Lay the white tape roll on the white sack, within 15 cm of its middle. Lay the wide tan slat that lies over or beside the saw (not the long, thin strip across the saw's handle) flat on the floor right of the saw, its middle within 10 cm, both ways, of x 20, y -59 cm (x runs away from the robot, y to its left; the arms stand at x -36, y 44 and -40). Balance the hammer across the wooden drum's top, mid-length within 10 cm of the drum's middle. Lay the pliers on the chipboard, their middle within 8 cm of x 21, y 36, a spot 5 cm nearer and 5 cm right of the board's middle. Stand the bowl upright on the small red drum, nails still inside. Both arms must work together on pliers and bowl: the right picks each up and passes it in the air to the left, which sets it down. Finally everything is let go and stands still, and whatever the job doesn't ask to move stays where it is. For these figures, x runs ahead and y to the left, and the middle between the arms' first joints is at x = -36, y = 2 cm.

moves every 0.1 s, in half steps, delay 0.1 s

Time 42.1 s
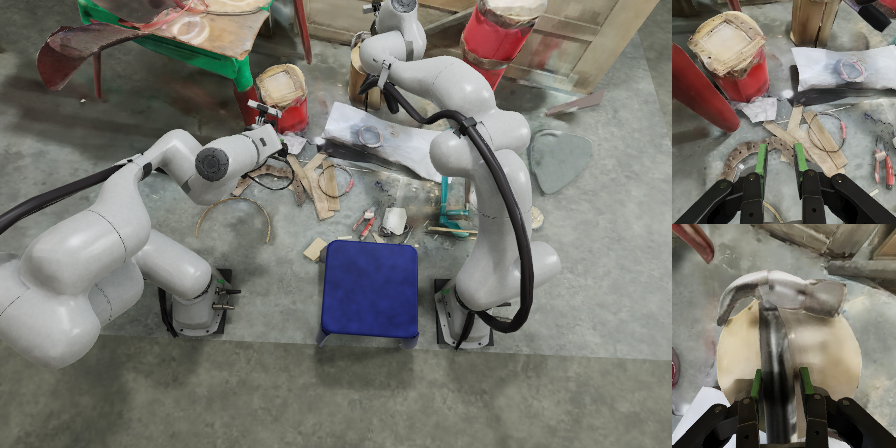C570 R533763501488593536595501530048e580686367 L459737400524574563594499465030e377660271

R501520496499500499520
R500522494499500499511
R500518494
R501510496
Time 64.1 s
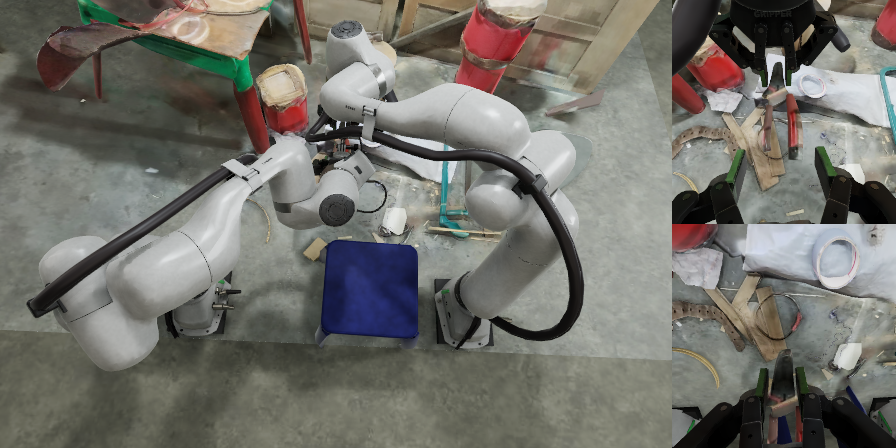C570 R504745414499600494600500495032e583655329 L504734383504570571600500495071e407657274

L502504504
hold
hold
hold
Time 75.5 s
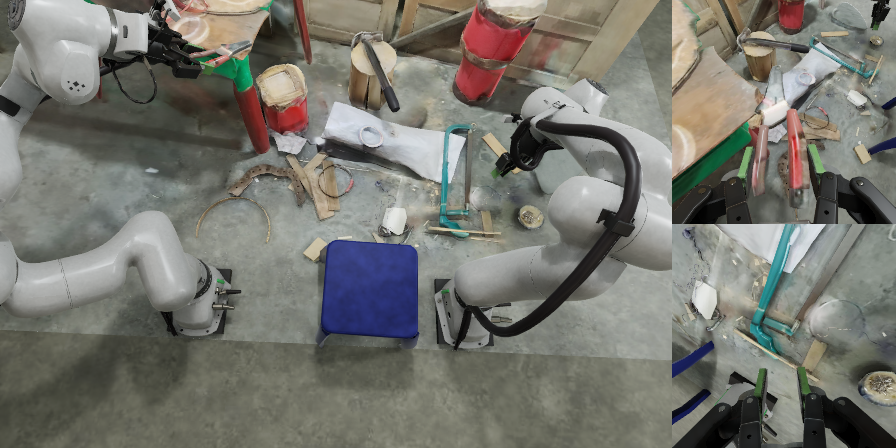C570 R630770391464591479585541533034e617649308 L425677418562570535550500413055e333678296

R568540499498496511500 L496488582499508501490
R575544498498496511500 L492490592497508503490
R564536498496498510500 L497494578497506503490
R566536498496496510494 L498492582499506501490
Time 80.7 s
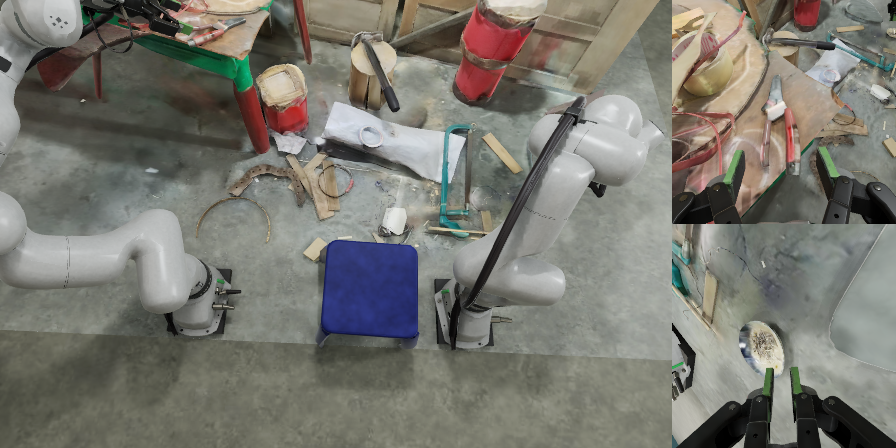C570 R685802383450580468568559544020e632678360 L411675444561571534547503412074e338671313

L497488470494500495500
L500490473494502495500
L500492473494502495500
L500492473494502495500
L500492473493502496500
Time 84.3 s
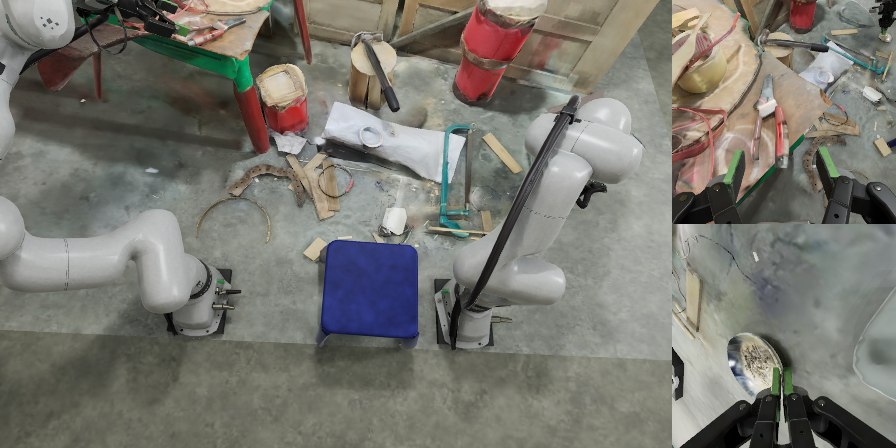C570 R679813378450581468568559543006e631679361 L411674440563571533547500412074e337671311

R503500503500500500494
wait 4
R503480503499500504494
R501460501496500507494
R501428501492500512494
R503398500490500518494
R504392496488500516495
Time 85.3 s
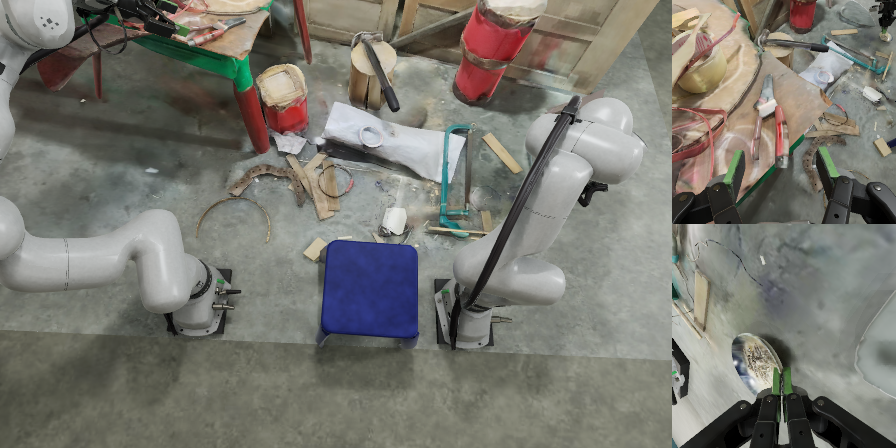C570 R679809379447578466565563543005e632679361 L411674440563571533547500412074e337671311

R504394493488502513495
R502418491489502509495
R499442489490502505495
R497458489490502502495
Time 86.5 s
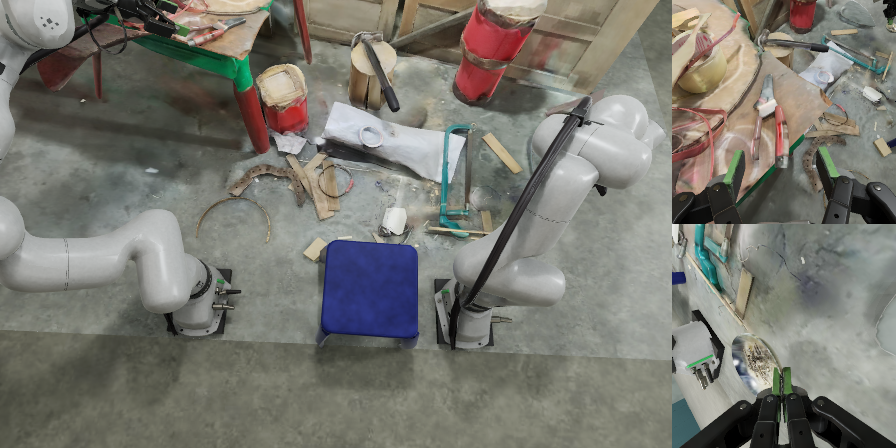C570 R679795378443573462561569539005e633676358 L411674440563571533547500412074e338671311

R499504499
R499506499
R499506499
R499506499
R499506499
R499506499
R499506499
R499506499
R485494502 L515502487502502504500
R469482504 L528504475505504507500
R445464510 L547508454509506511500
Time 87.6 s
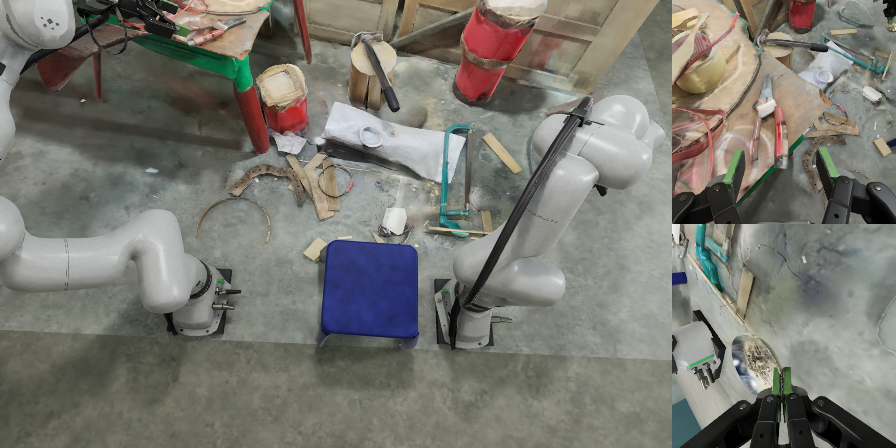C570 R679795378442572462561569538005e632675357 L412674439563571532546500411074e338671310

R426446514 L558510442511506515500
R418436513 L559512438511506515500
R413428510 L559514435511504515500
R411426506 L559514435511504515500
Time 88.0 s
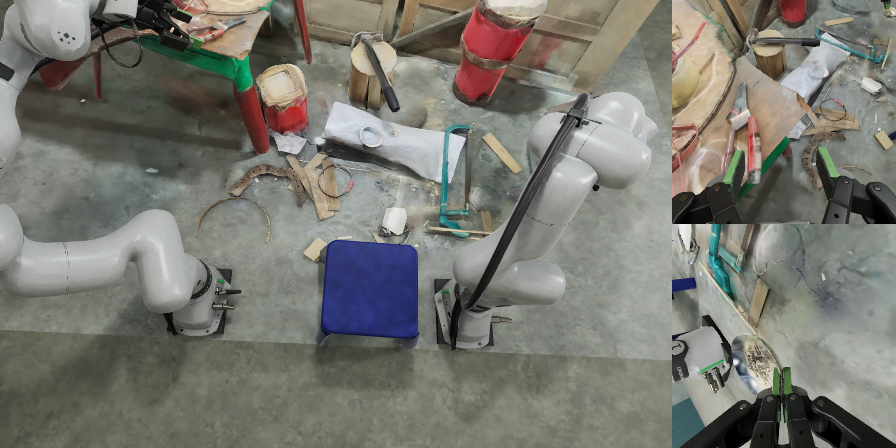C570 R671791380442572461561570538005e628671355 L421675432560573533541508409074e338671307

R410426504 L560514433512504514500
R429442501 L544512451509502511500
R429444501 L546514452509500511500
R424444501 L550518451511502512500
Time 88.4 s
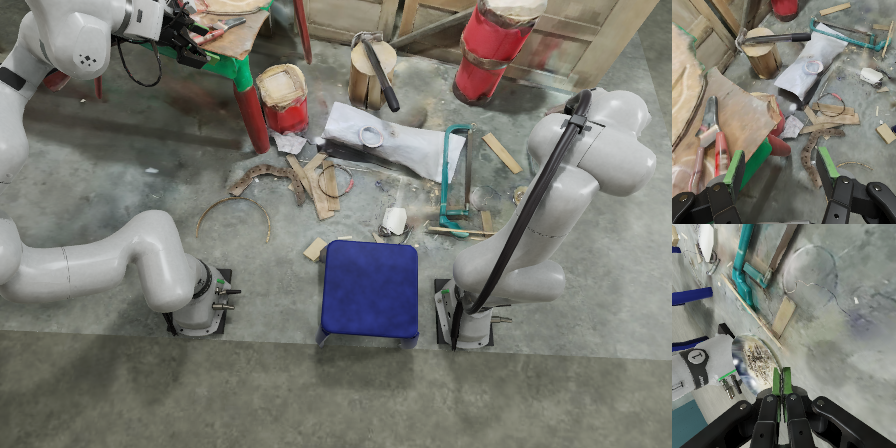C570 R660782382443572461561569539005e623664348 L430676423556575535536516408074e339671302

R415440501 L561520445512502514500
R431450502 L547516457509500511500
R427448504 L549520458509500511500
R422446502 L552524461509502514500
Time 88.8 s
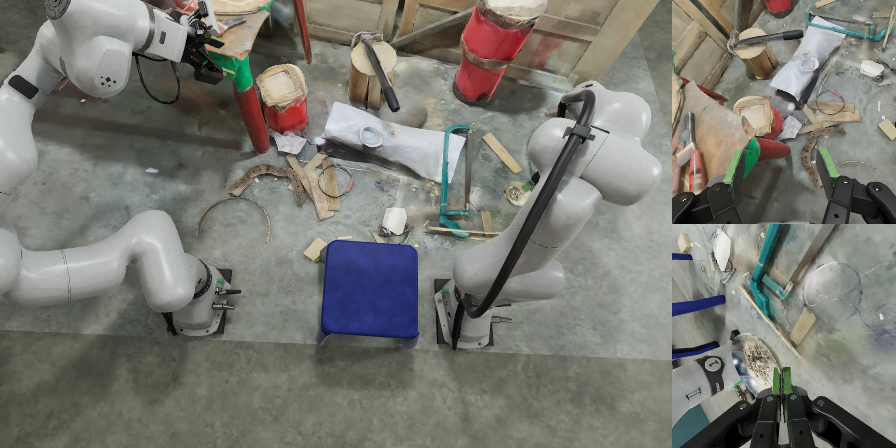C570 R649775384443572461561569538005e619658340 L440678414552577538532524408074e340671299

R412442504 L562528456511502515500
R429452503 L548522468509500511500
R427452504 L551526471509500511493
R422452502 L555532475509502514493
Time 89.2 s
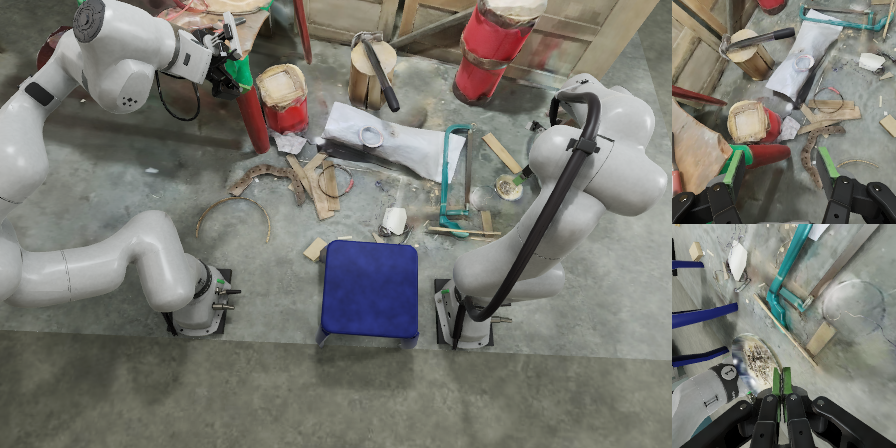C570 R639769386443572462561569538005e617654333 L449682407548578540527531409072e341670297

R412450504 L567538471512502516494e535474488
R428458502 L554530482509500514500e533474490
R425458505 L559536486509500514494
R421458507 L560540490511500515494
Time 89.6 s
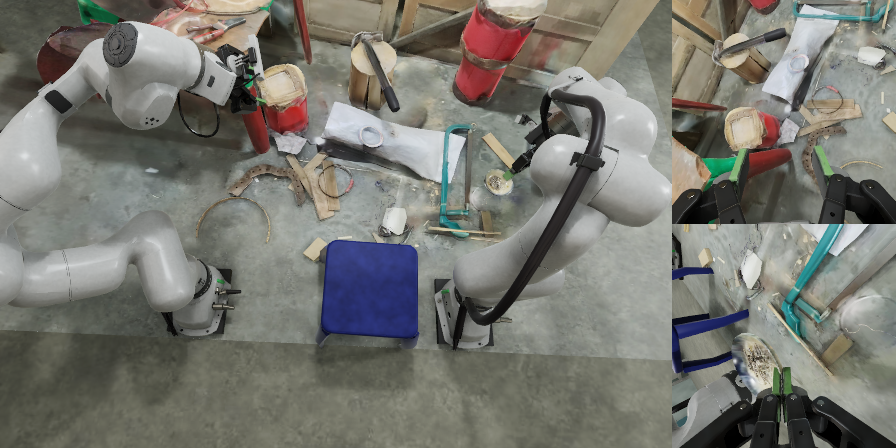C570 R629763387443573461561569539005e615652326 L458686402545579542521537409066e343668296

R410454510 L570546488512500516495
R423462508 L555536493509498514500
R418462510504504504495 L558538496509500514494
R413462513504504504495 L562542497509500514494
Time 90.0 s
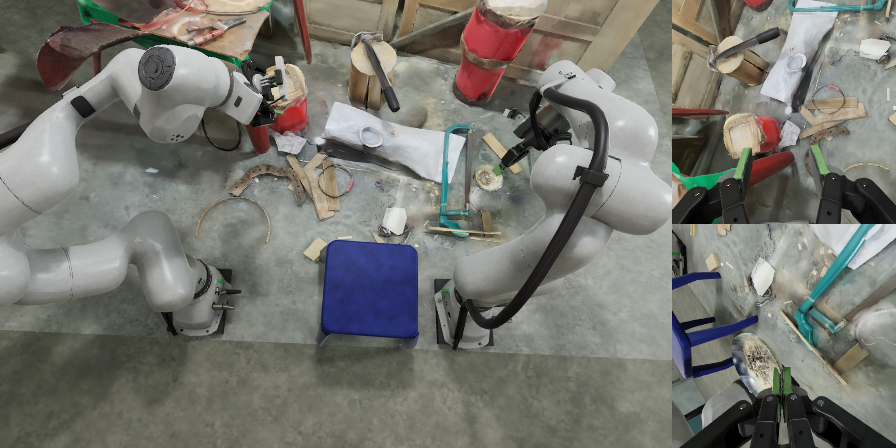C570 R620759389444573460562568539005e614650321 L467692398541579546515543411060e348664297

R403460515504506504495 L571548497511502515495
R421466512503504503495 L558540499508500512500
R418468513503504503495 L564542498509500514494
R416468515503504503495 L566542498509500514493
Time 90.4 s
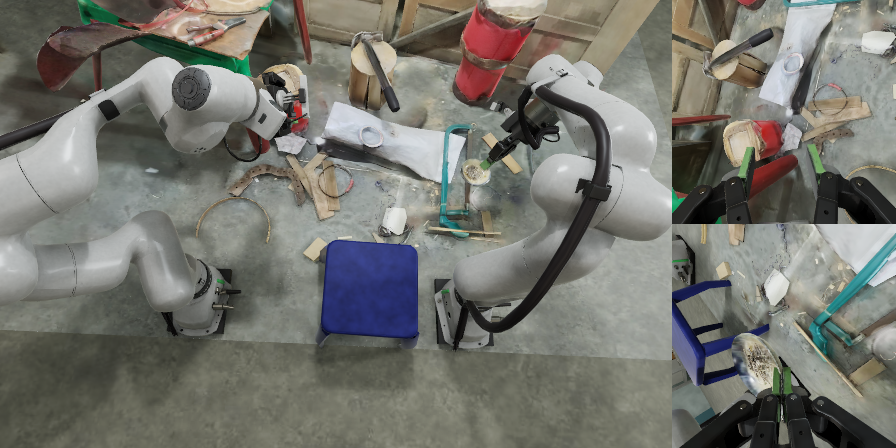C570 R610754391444573460562568539005e613649318 L475697396538579548510548413054e353660298

R405468519504506504495 L576546493511502515495
R421474515506504503495 L561538498509500511500
R420476517506504503495 L565540500511502512494
R416476521506506503495 L568542499511502512494
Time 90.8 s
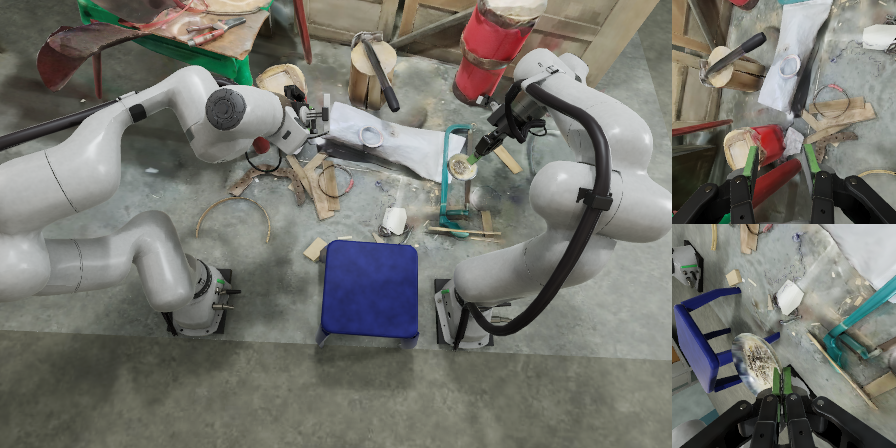C570 R598750392444572460561569539005e611649315 L486704394534579551504553415047e362656300

R405476525506506503495 L576546496511502515495
R423482522504506501495 L562538500508500512500
R420484522504506501495 L567538504511500512493e584472511
R416482527504506501495 L573534506512500514494e591472512
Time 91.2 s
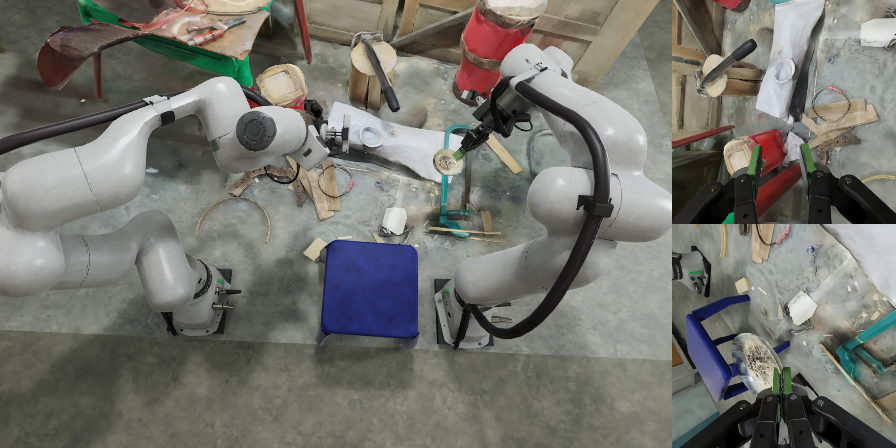C570 R586747394444572459561569539005e610649314 L495712390531579554497557418041e370652302

R407480532506506503495 L582538504513502515495
R425482529507506501495 L570530506511500512500
R422482532506506500495 L574532508509500511493
R418480534506506500495 L578534509511502512494
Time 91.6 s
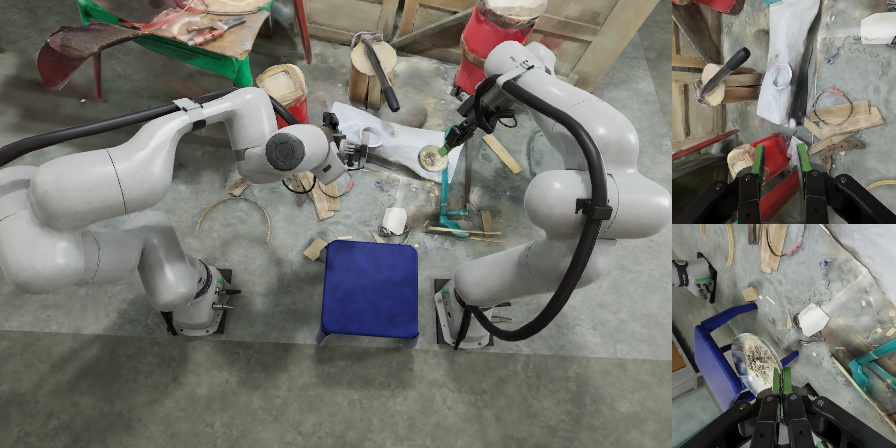C570 R575746397444572460561569539005e609648314 L503718388527577557491561421034e380649303

R407478537504506501495 L588540507512502514500
R424482534504504501495 L574532508509500511500
R421486536504504501495 L574532508509500511495
R417488541504506501495 L573532509509500511495
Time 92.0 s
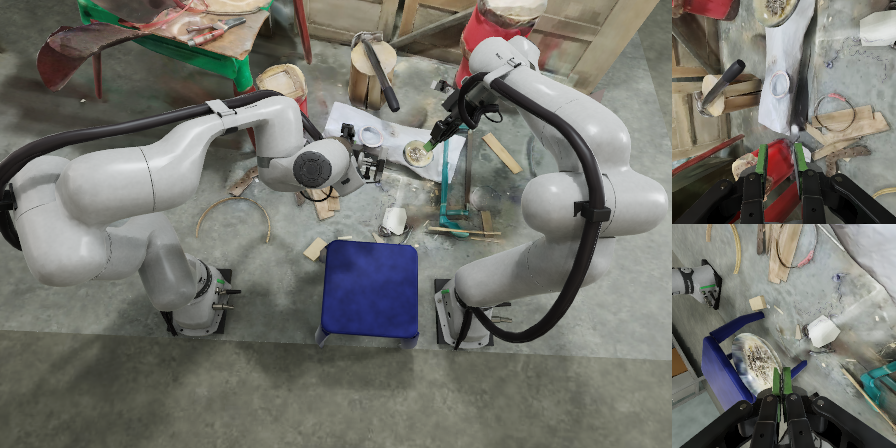C570 R564743399444573461561568540005e607648315 L513724386525576560484564425029e389648306

R406488544503506503495 L574532508511500512500
R423492541 L561526510509498511500
R427494539 L549520512508496510500
R435496539 L538512515507496507500
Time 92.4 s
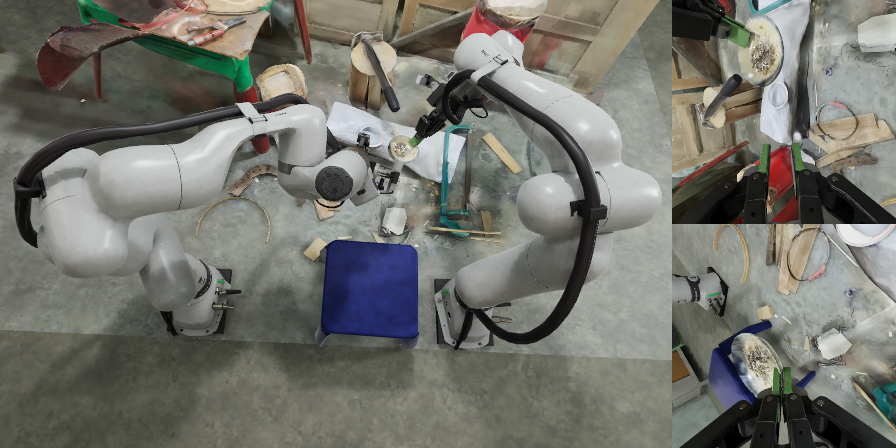C570 R553741401444573461561568540005e605649316 L521729384524575562479566428025e397648310

R438496538 L529504516506494505500
R442496537 L523502516504494504500
R448496534 L519500515504494504500
R456496530 L516500515504494504500
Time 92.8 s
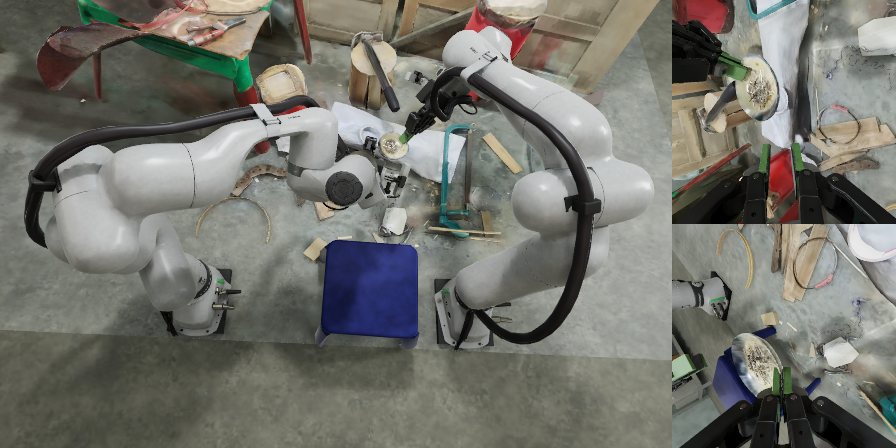C570 R547740403444573461561569539005e603649318 L524730384523574563477567429025e401648311

R462498530 L512498514504492504500
R463498529 L509498514504492504500
R465498527 L508496515503492503500
R465498527 L508496515503492503500
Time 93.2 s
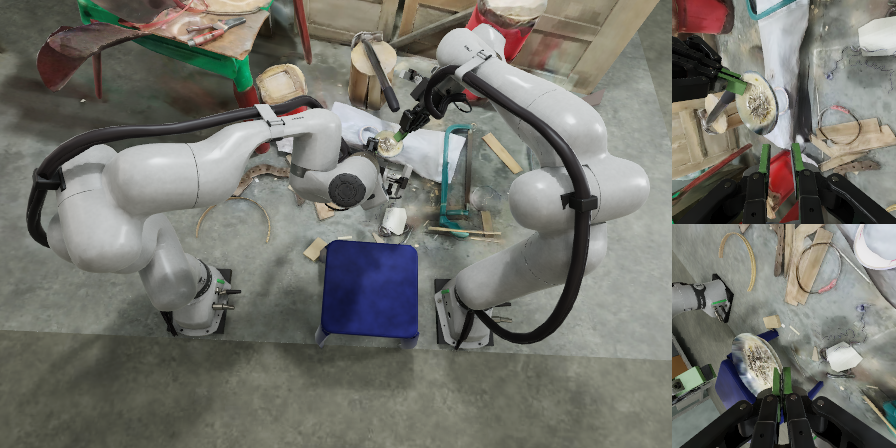C570 R544740404444573461561569539005e602649320 L525731384523574563477567430025e402648312

R463498529 L506496517503494503500
R467498527 L508498512501494501500
R474500525 L506500508
R479500524 L503500506
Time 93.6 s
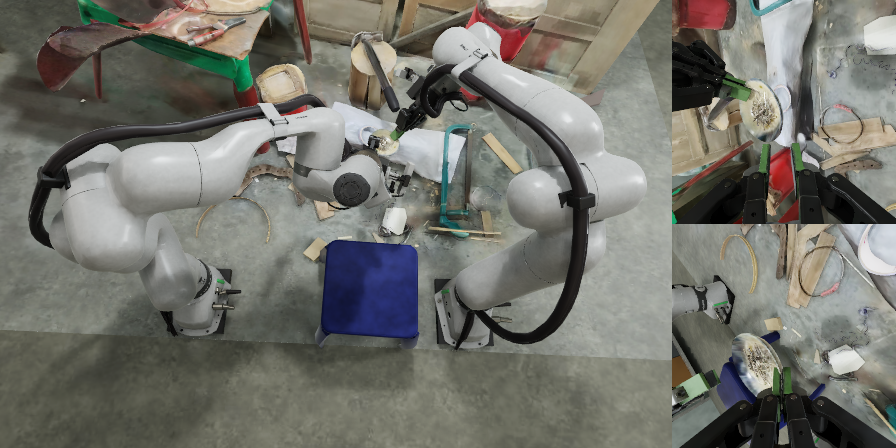C570 R541739405444573461561568539005e602650320 L526730385520574565478568430025e404648312

R480500522
R481500521
R481500521
R484500518
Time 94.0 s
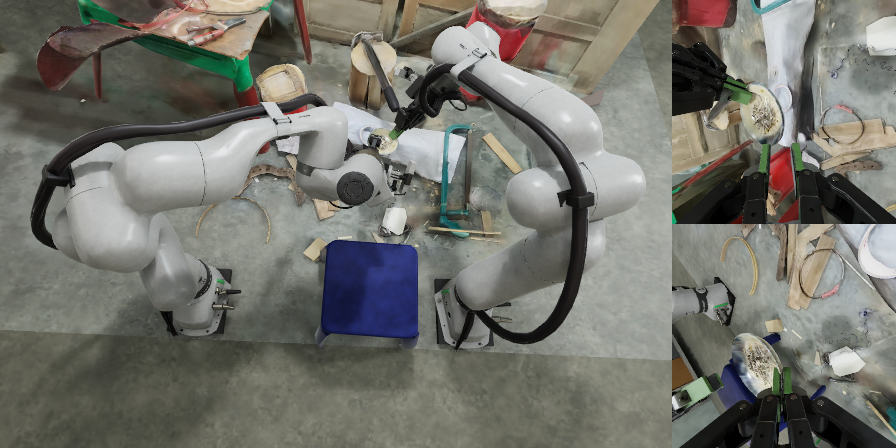C570 R541739406443573462561569539005e602650321 L526730386520574565479568429025e405648313

R491502513
R496500507
hold
hold
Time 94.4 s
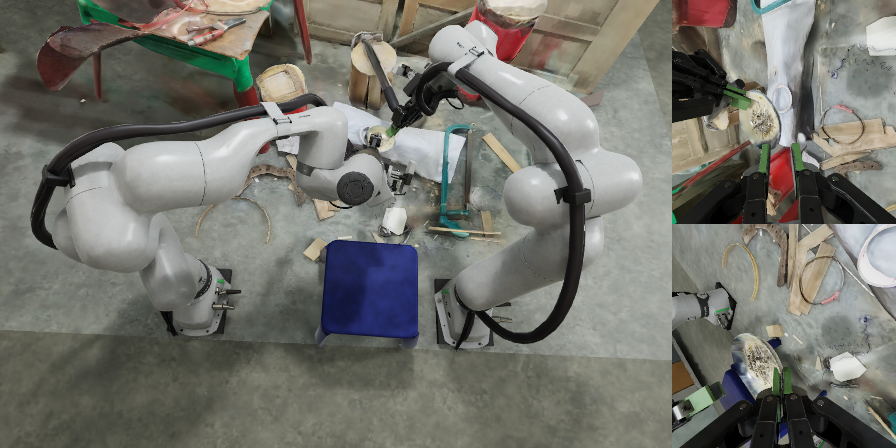C570 R539740408442573463562569539005e601650322 L526730386520574565479568429025e405648313

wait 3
L502508507500502503500
L506518517500502506500
L510528525500502506500
L513536531499502507500
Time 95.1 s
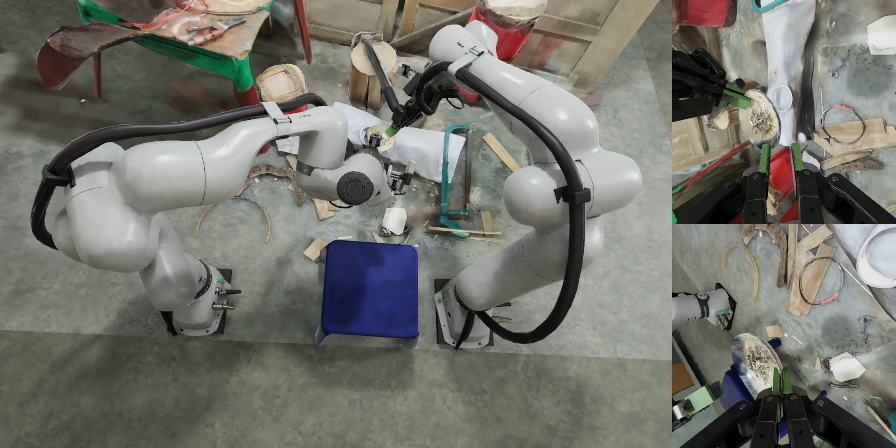C570 R539739408442573463562569539005e601650322 L526731387519574565478568430025e405648313

L518536530499502507500
L523528526
L524524524
L521520522
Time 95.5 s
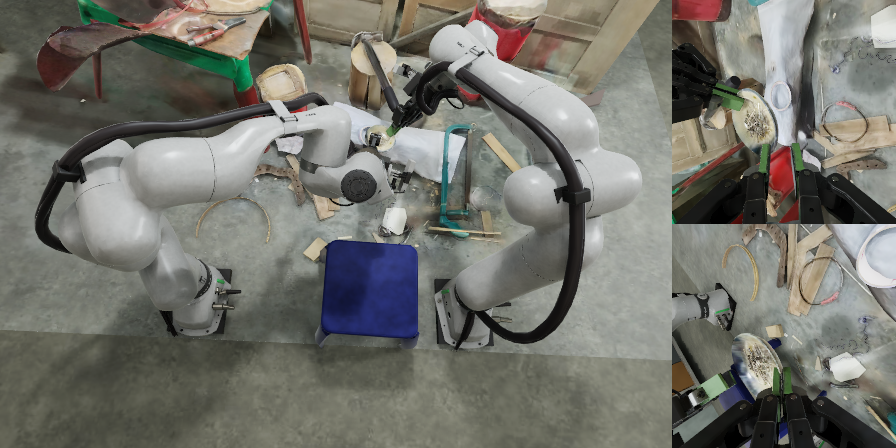C570 R539739408442573463562569539005e601650322 L526735390517574565477567430025e408649315

L521520522
L519516517
L519516517
L521518519
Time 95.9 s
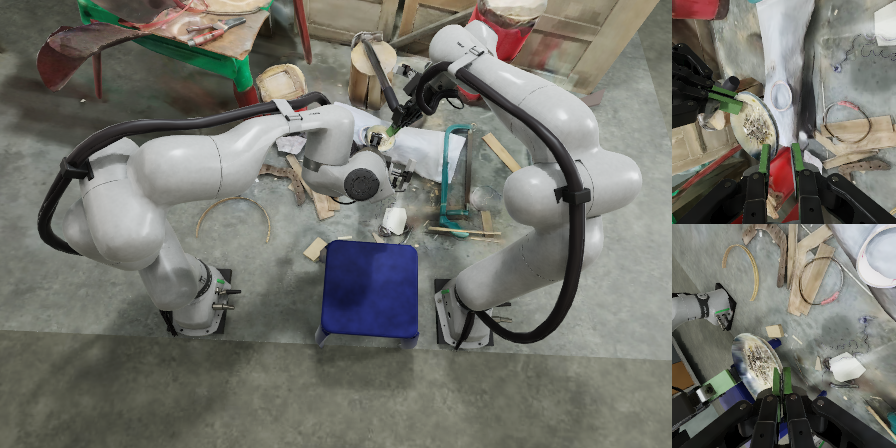C570 R539739408442573463562569539005e601650322 L527737392516574565476567430025e410649316

L521518519
L521516516
L519514512
L519510509
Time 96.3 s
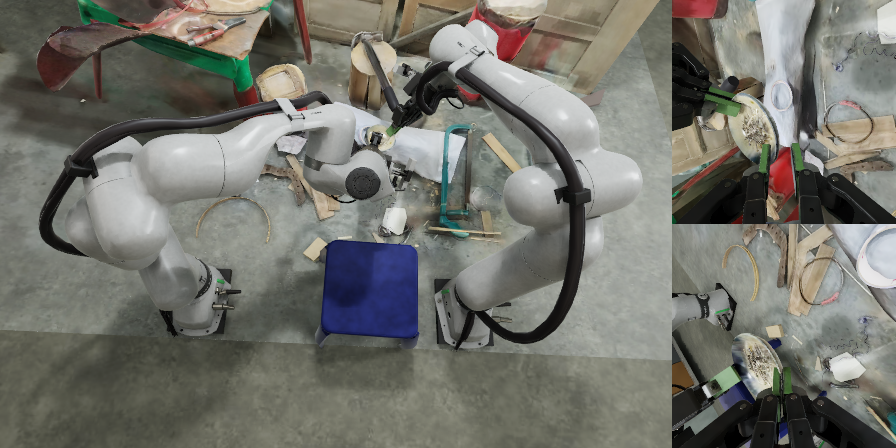C570 R539739408442573463562569539005e601650322 L527738393515574565475567430025e411649317

L517508508
L517508508
L517508508
L516508506498502496476
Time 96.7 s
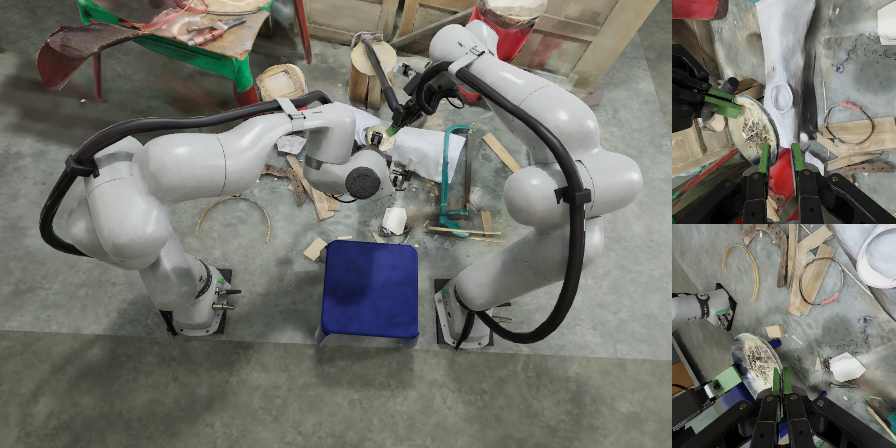C570 R539739408442573463562569539005e601650322 L528738393516574565475567430025e412649318

L513508504500502497476
L508504500500500500478
L504500498500500500488
L501498496500500500494
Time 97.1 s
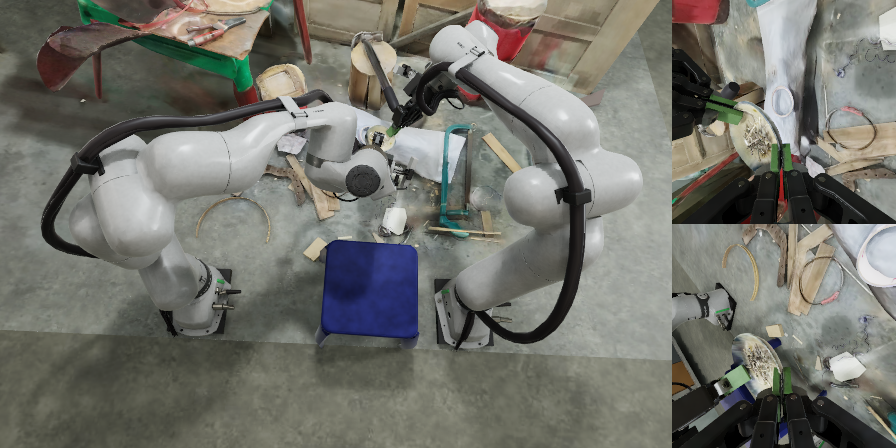C570 R539739408442573463562569539005e601650322 L529739394517574565476567430006e413650318

L500498497500500500494
L500498497500500500494
hold
hold
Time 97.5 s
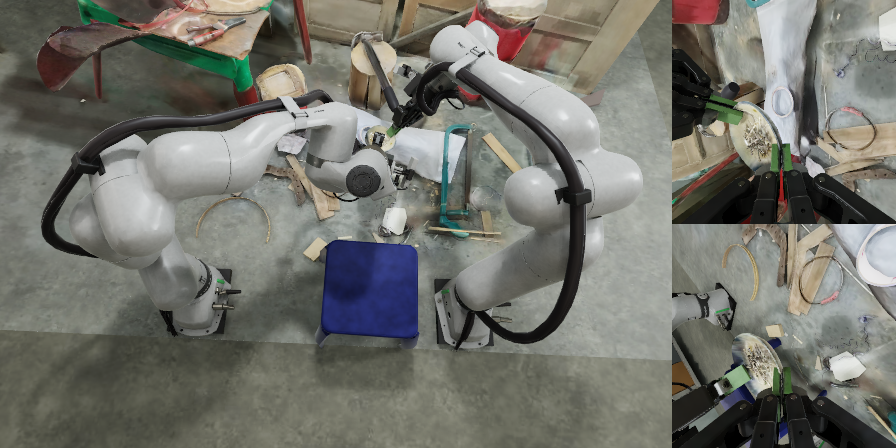C570 R539739408442573463562569539005e601650322 L529739394518574565476567430006e413650318

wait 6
R497500500500500500514
R497500500500500500510
R497500500500500500509
L496498502
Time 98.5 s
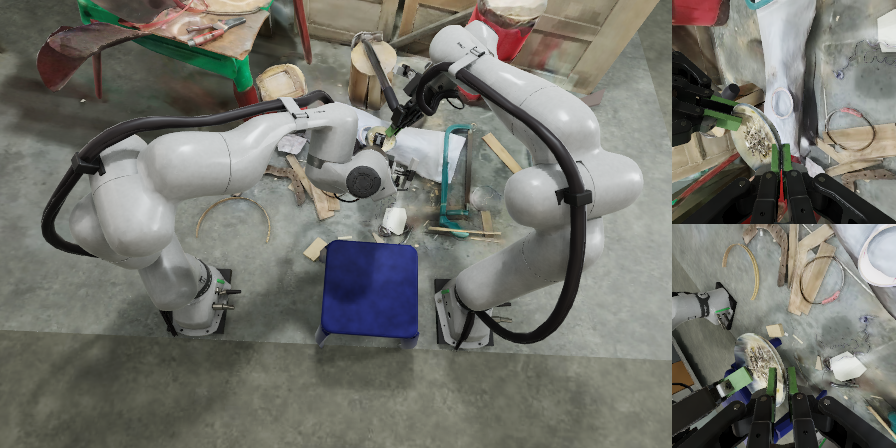C570 R539739407442573463561569539015e601650321 L530739393518574565475567430006e413650318

R504506504 L495498506
R504506504 L495500506
R504506504 L493500505
R504506504 L493500505
R504506504 L494500503
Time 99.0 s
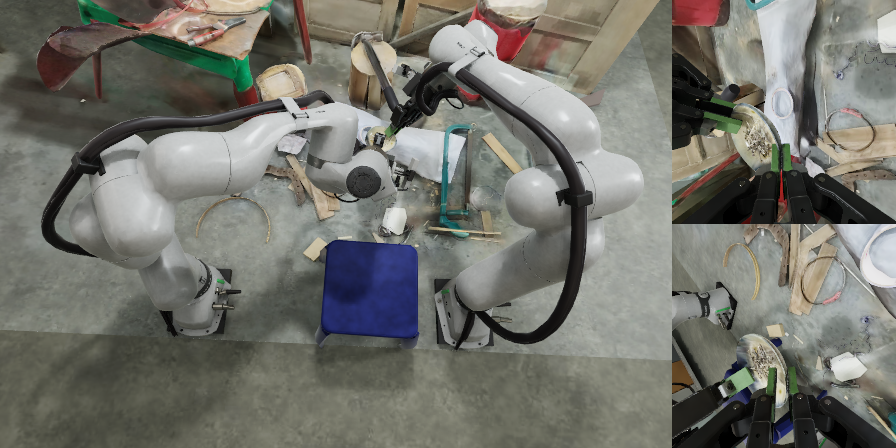C570 R539739407442573463561569539015e601650321 L530739394518574565476567430006e413650318

R504506504 L496500502
R513490512
R524474519
R544456526
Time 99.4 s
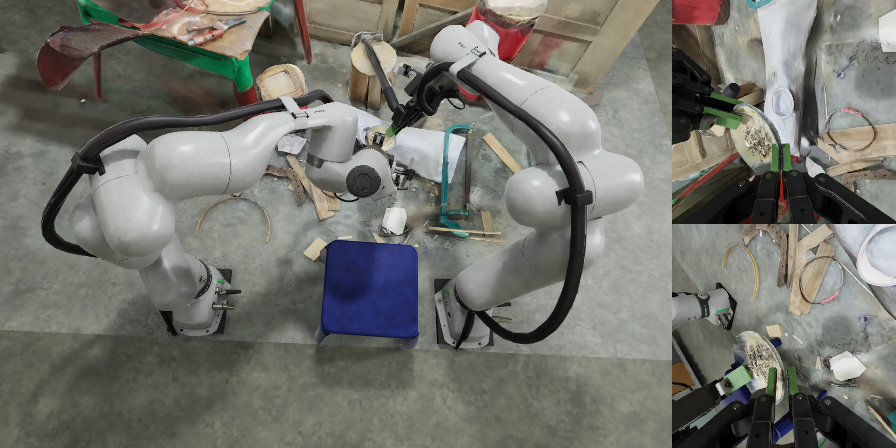C570 R540738408442573463562569538015e602650321 L529739394518574565476567430006e413650318

R561442531
R571438532
R582448526 L490500508500496500494
R590460520501494496500 L482502514500492500494
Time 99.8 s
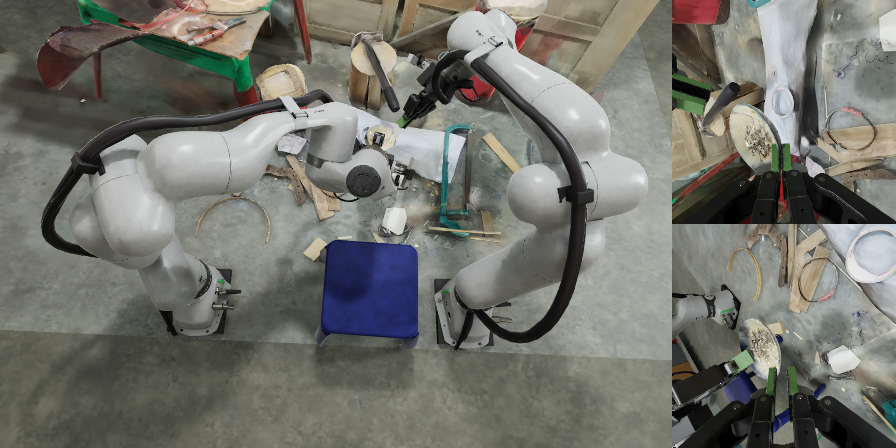C570 R549730412440571464561570536015e603650322 L529739394517574565476567430006e413650318

R596470514501494496500 L476502521500490500494
R577480510503492497500 L481502518500490500494
R577482510504492498533 L466504531501484499494
R581484509504492498533 L454506545500476497494
